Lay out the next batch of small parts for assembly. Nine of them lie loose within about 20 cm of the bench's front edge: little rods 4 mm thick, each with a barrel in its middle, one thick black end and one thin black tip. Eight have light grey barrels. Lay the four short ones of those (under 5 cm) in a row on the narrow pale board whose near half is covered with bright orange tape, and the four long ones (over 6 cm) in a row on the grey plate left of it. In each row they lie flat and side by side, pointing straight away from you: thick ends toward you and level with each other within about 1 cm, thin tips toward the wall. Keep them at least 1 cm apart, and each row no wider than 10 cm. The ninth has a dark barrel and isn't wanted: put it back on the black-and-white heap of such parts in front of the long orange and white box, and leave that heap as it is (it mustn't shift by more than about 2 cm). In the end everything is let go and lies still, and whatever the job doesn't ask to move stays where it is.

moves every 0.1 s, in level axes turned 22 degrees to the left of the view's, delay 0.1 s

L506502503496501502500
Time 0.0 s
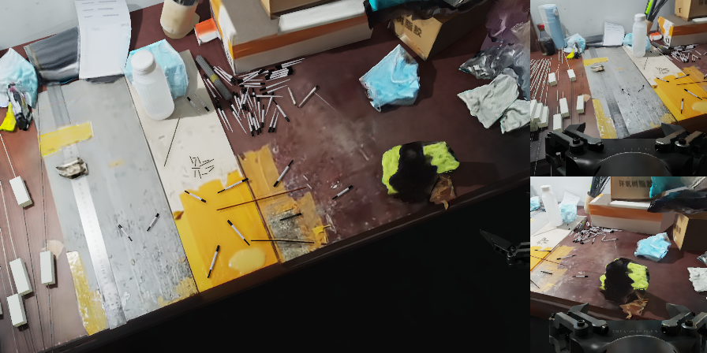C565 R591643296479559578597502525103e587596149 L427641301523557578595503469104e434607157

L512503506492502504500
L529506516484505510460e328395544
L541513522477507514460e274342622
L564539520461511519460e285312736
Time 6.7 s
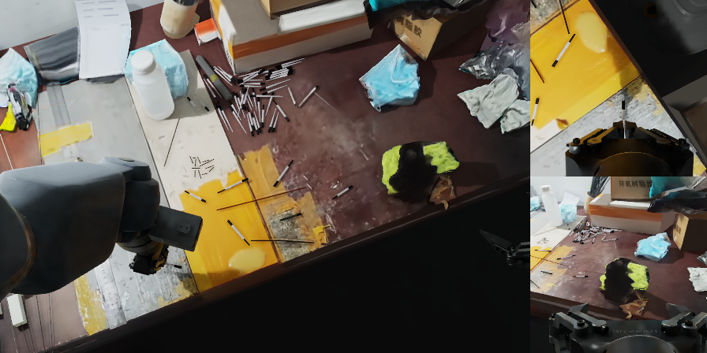C565 R591643296479559578597502525103e587596149 L459671334500600500425500434004e432516298

L473501509501549501497e485504497
L474504508500547501497e478509497
L482507505499537500497
L487508504500527500497
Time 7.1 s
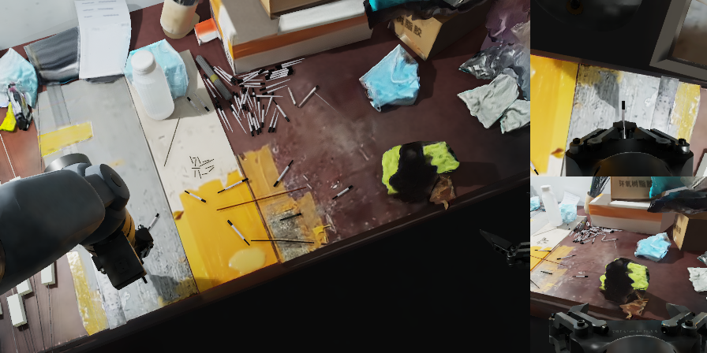C565 R591643296479559578597502525103e587596149 L449672337500600500400500497003e428518297

L491509502500515500497
L494510500499505500497
L498509500
L498508501
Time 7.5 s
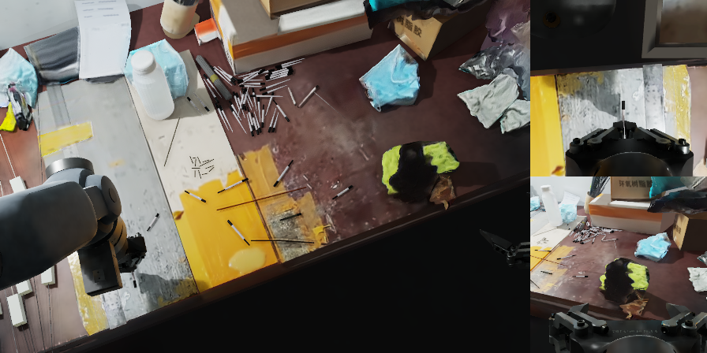C565 R591643296479559578597502525103e587596149 L447676337500600500401500511003e427521298

L499505501
L499503501
L500502501501501500514
L500501501501501500513
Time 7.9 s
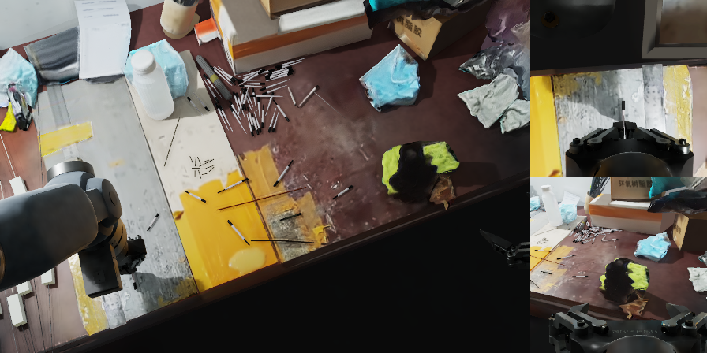C565 R591643296479559578597502525103e587596149 L447677338500600500401500511005e427522299

L500500500500500500510
hold
hold
hold
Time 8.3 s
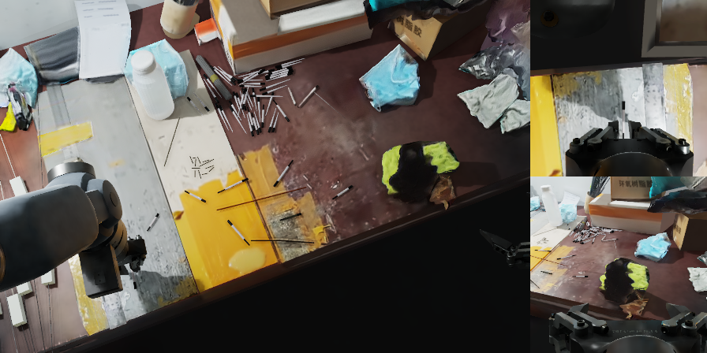C565 R591643296479559578597502525103e587596149 L447677338500600500401500511015e427522298

L500493501
L500487501
L500486513500492500500
L500490522500485501500
L501494541501478501500
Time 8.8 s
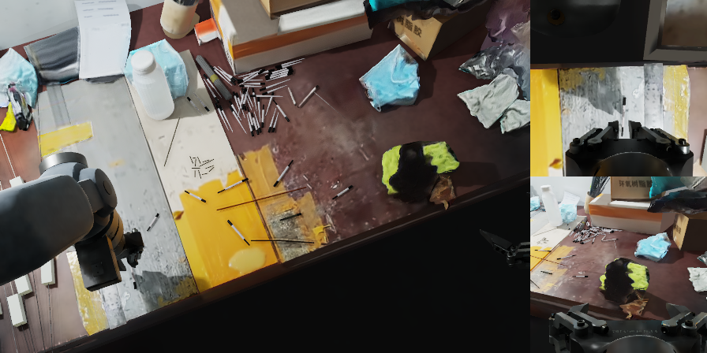C565 R591643296479559578597502525103e587596149 L447673342500600500400500500015e428521299

L502498549501473500500
L499501542502479501500e501522508
L499502529501487501500e495519505
L501502513500493500500
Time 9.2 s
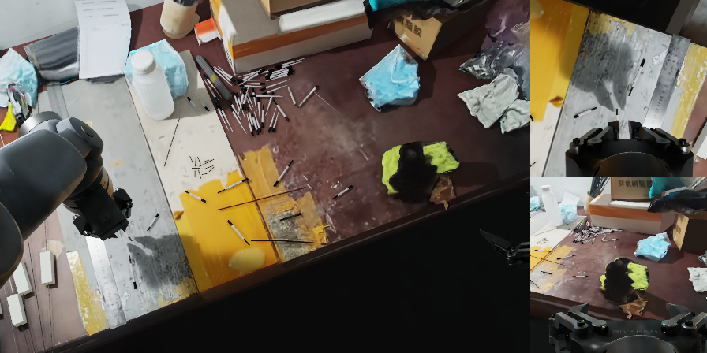C565 R591643296479559578597502525103e587596149 L448673357499600500405499469015e430527301

L500500506
hold
hold
hold
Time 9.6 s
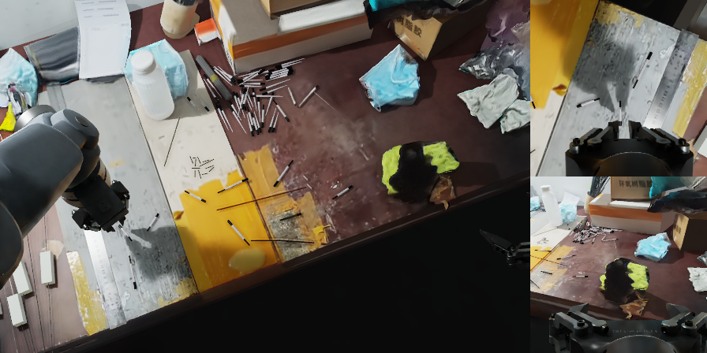C565 R591643296479559578597502525103e587596149 L448673358499600500405499467015e430529302

hold
L503501498500503500500
L505503496500506500500
L506506495500506499500
L504509496500504499500
L502511497e493510501
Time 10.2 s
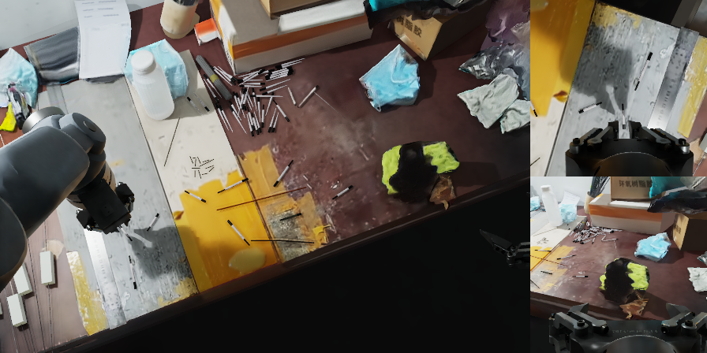C565 R591643296479559578597502525103e587596149 L449675357500600501403500474015e430530302

L501510498e493511501
L500507500
L499504501
L499502501500501500485
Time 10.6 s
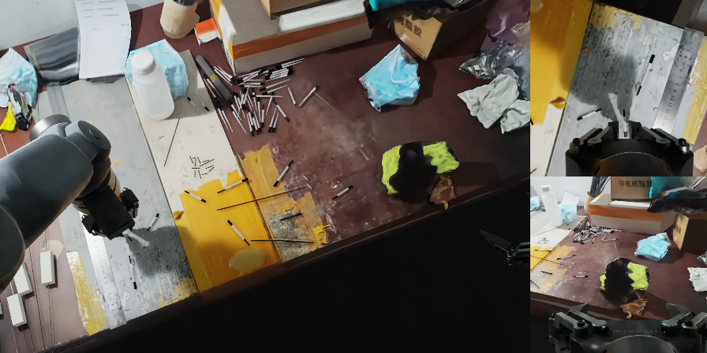C565 R591643296479559578597502525103e587596149 L450678356500600500403500475015e428532303

L499501501500501500485
L500500500500500500492
L500498500
L500490500e492495496
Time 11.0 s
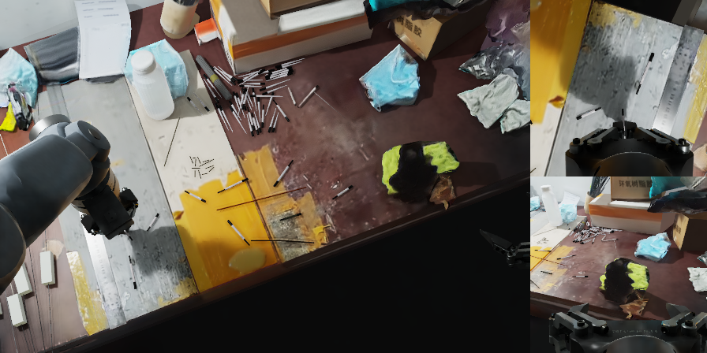C565 R591643296479559578597502525103e587596149 L450678356500600500403500475004e428532302

L500481500e490490494
L500486501
L501495500
hold
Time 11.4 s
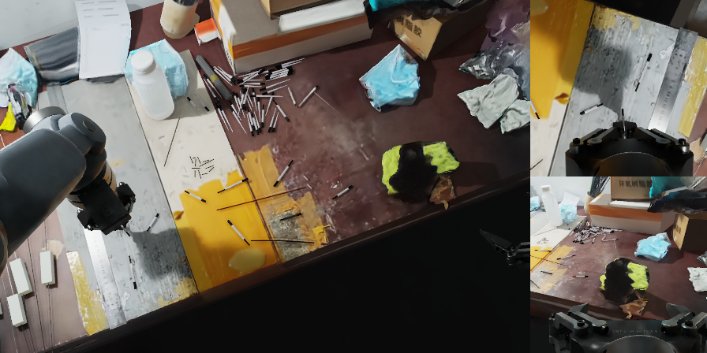C565 R591643296479559578597502525103e587596149 L450673357500600501403500475004e426530301

hold
L502497498500495500497
L504494498500490500497
L509493496500478500497
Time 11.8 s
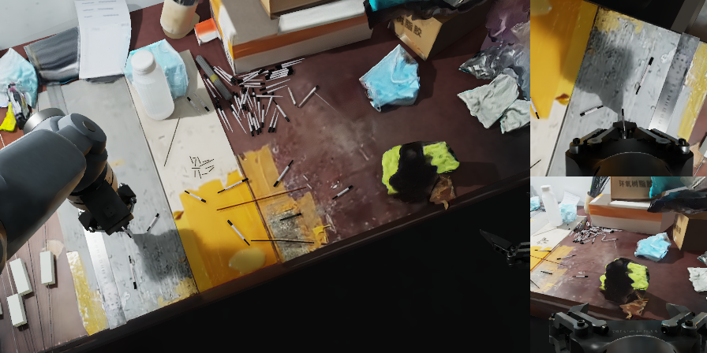C565 R591643296479559578597502525103e587596149 L450672356500600500405500468004e426529301

L514494494500467500497
L518495491500459500497
L520496490500454500497
L521498488499453500497e488508497
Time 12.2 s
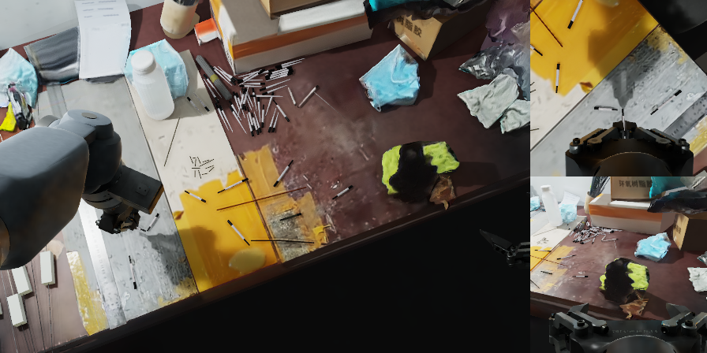C565 R591643296479559578597502525103e587596149 L457670353500600501441500419004e424529300

L521500488499453500497e485513498
L522501487499452499497
L522501488500453500497
L521501488500453500497
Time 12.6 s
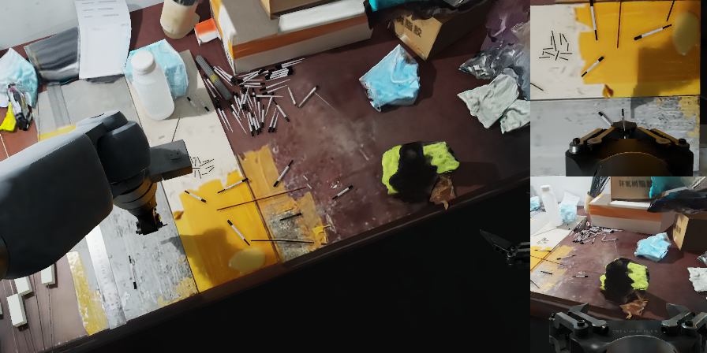C565 R591643296479559578597502525103e587596149 L465670350499600500512500401004e422531300

L522501487500453500497
L517500490500450502497e544471508
L515499490500443503497e535479506
L515502487499438503497e528488505
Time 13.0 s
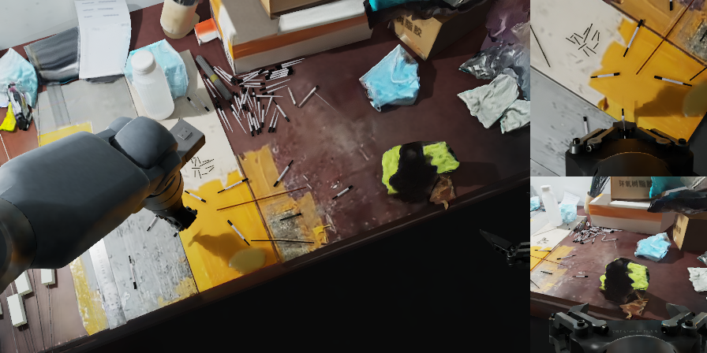C565 R591643296479559578597502525103e587596149 L474670346503600501563499422004e428529301

L516504484498435503497e519497505
L513507483497441503497e509506505
L510510482496449503497e469543501
L506512483496468503497
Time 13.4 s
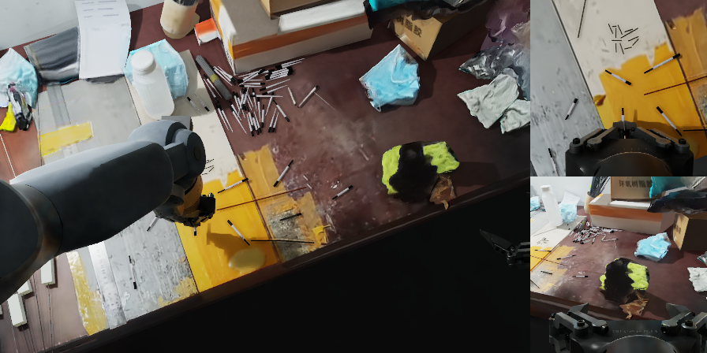C565 R591643296479559578597502525103e587596149 L480672344501600503597500474004e430531302

L504512486497484500497e475537499
L504509496499496499497e487523499
L501507499
L500505501
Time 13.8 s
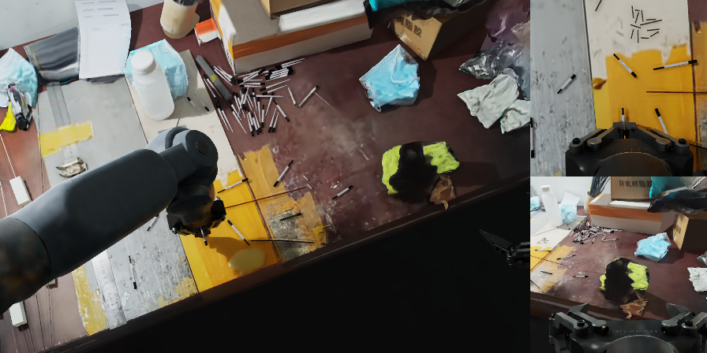C565 R591643296479559578597502525103e587596149 L481676340501600499599499488004e422543302

L499503501
L500502501501500501514e490515497
L500501500500500500512e488518496
L501501498499500499510
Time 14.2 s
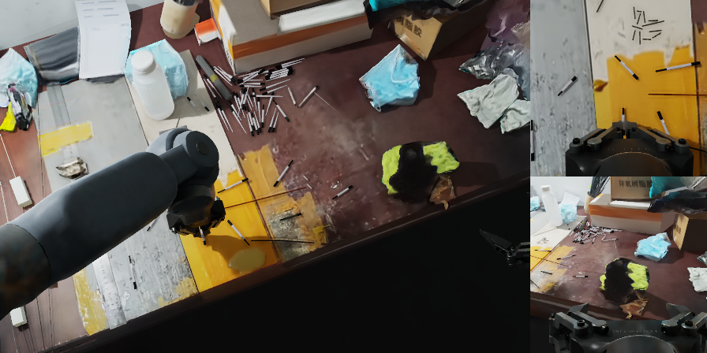C565 R591643296479559578597502525103e587596149 L481677340500600499599499489012e420546302

hold
hold
hold
L499494501
L499488500
